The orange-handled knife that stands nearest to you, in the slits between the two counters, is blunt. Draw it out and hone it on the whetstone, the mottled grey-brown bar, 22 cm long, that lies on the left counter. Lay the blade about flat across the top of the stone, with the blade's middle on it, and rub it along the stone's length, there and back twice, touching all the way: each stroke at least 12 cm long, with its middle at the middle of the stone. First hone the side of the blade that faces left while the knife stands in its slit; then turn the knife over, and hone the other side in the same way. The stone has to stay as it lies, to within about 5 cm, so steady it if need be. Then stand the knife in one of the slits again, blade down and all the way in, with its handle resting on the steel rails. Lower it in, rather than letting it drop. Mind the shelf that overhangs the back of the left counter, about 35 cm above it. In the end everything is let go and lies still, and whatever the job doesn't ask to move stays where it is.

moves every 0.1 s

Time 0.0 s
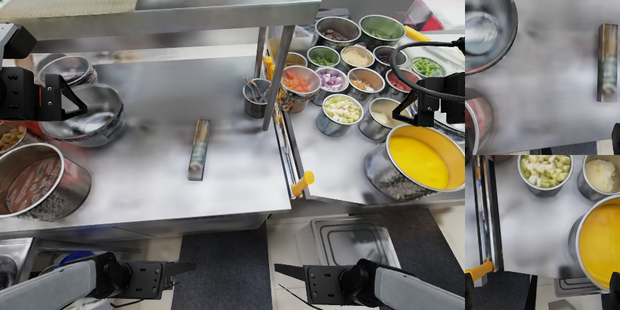C562 R582572308501589545600499499098 L418570310502588548600499499098

R488505497500500500462
R477510495499500500462
R466516492498500500479
R463516490499502500500
R466515490500504500500
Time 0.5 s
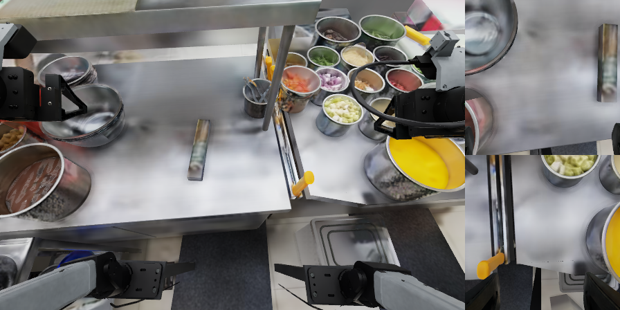C562 R570579305498591541600500505061 L418570310502588548600499499098

R470519491499505500500
R472522493498506500500
R474524494498506500500
R475526495497506500500
R477528495497506500500
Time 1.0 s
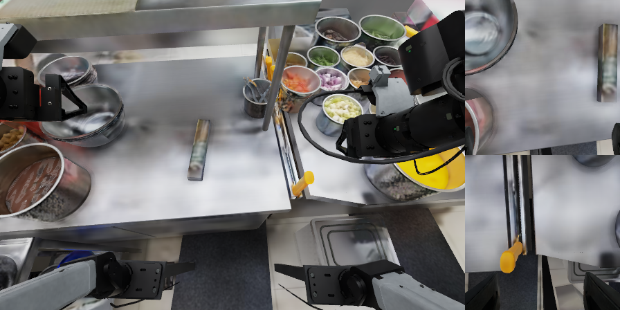C562 R557590301499594535600499505061 L418570310502588548600499499098

R479528495497505500500
R482532496497505500500
R483535497496504500500
R485536499495504500500
R487539500495503500500
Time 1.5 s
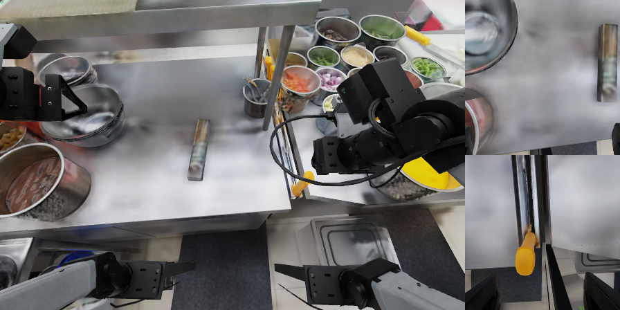C562 R550602298500596527600499504061 L418570310502588548600499499098

R489540501494503500500
R490539500495502500500
R492527501497502501500
R493522501498501501500
R495519501498501502500
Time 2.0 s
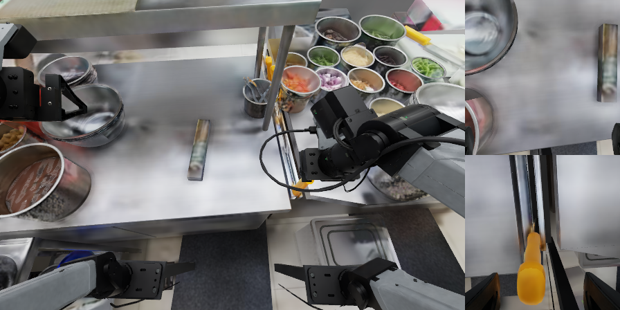C562 R547616298501598521600499502061 L418570310502588548600499499098

R495521500496501501500
R496520498496500501500
R497516498496500501500
R497513497497500501500
R498512497497500501500
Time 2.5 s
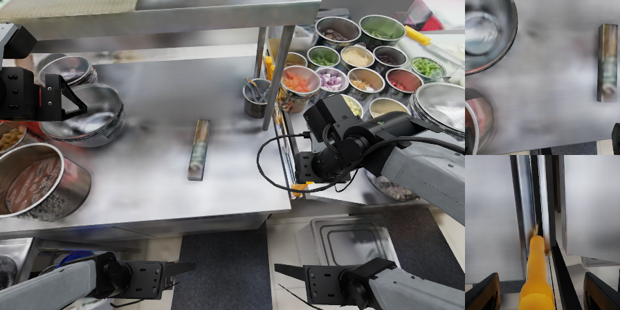C562 R546622299500598518600499502061 L418570310502588548600499499098

R499513497497500500500
R499513496496500500500
R499512496497500500500
R500508496
R500505496
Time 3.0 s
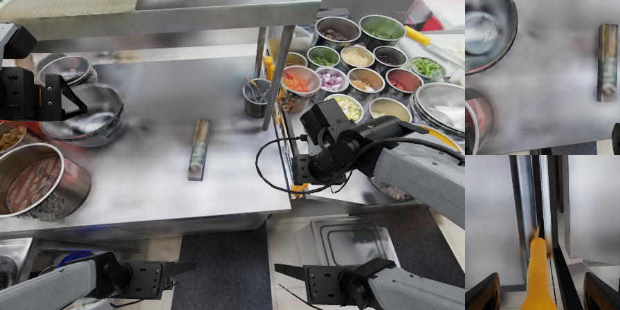C562 R546626299500599516600500502061 L418570310502588548600499499098

R500503496
R500503496
R500503495
R501503495
R501504495
R500503495
R500504495
R501504495497500500500
R501504495497500500500
R501503495497500500500
R500503494
R500503495
R501503495
R501503495
R501503495
R501503495
R501503495
R501503495
R501503495
R501503495
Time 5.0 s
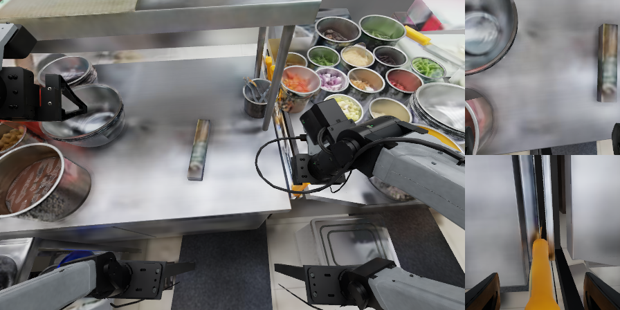C562 R545626299499599516600501503061 L418570310502588548600499499098

R501503495
R501502496
R501502497
R501501498
R501501498
R501501498
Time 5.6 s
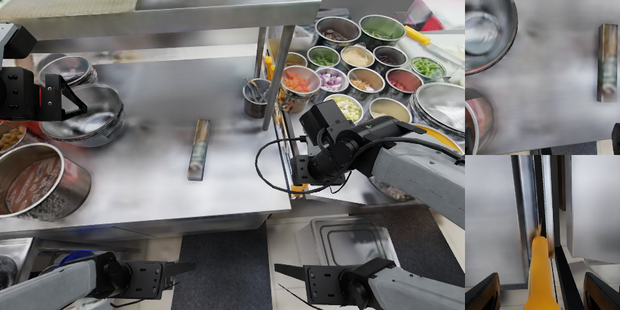C562 R545626299499599515600500503061 L418570310502588548600499499098

R501508499499501499485
R501515499499501498485
R501514500500501499460
R500507503501501499460
R499500505503501500469
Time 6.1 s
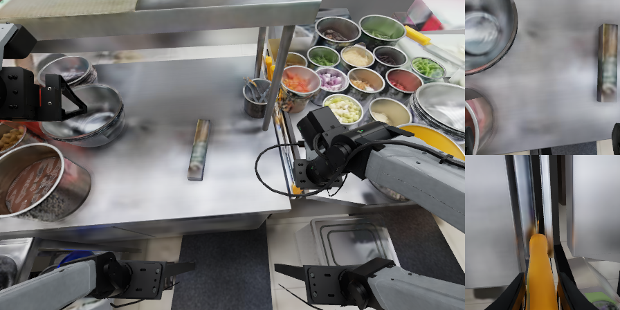C562 R546630297500599512600500502024 L418570310502588548600499499098

R499499505503501500477
R499499505503501499477
R499499505503501499477
R500485505505501500490
R500470505507501501490
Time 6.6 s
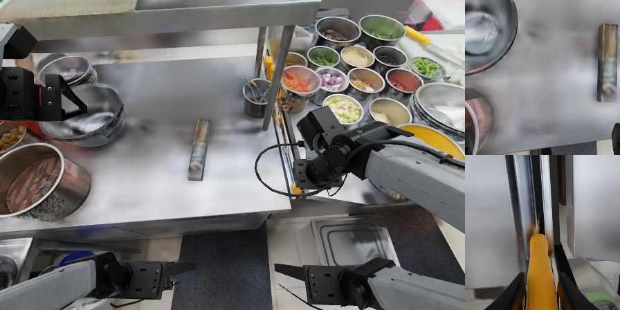C562 R546630297500599512600500502024 L418570310502588548600499499098

R501448506514501503490
R501427507523501504490
R502415508528501504490
R502413507529501504490
R502415506520501502490
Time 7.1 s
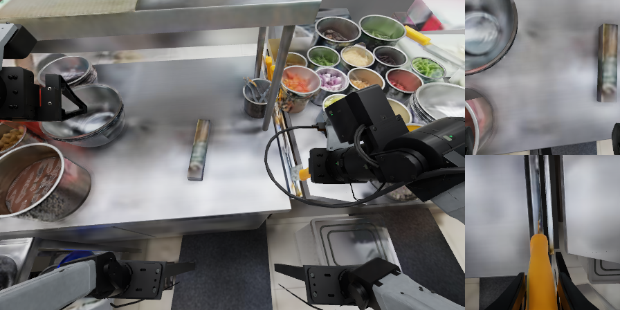C562 R546609297494594533600505503024 L418570310502588548600499499098

R503417505513501500490
R504425504508497499490
R506437501505493498490
R503463505505486499490
R499480511507480501490
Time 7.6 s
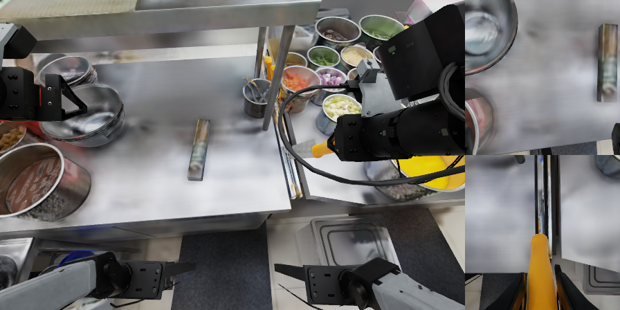C562 R546583299491590542599506510024 L418570310502588548600499499098

R488492524513477505490
R478494536518476508490
R470494546523476511490
R466489553526477513490
R472484546524482511490
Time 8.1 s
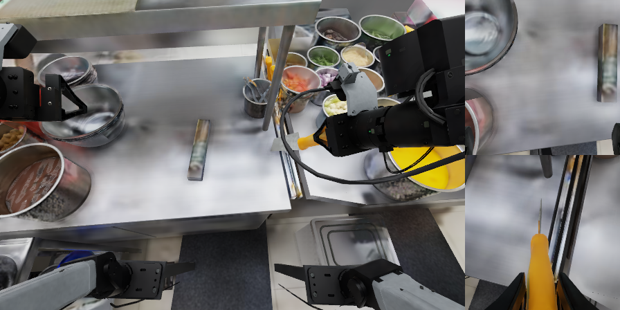C562 R542589308474585545594511533024 L418570310502588548600499499098

R470483546526482511490
R469482546528481511490
R466484548529478512490
R465483549530477512490
R465480547531476511490
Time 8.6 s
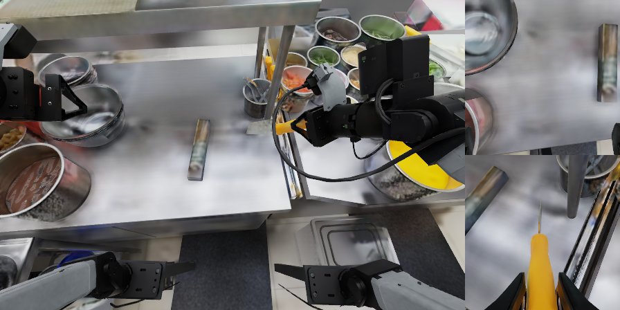C562 R533595320456574550583513554024 L418570310502588548600499499098

R464476543532474510490
R466474539533473508490
R468474535532472507490
R471475531531472505490
R472476528531472503490
